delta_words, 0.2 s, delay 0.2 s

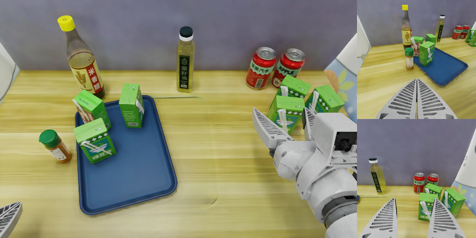R 214 424 311, 1 39 92, 100 -1 0, 95. L -295 465 127, 28 54 79, 94 0 -34, 0. Camera 556, 0 82 58, 100 0 0

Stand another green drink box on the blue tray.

R right 43 away 4 cw 5 open 1 L right 2 up 5 away 1 tipaway 0
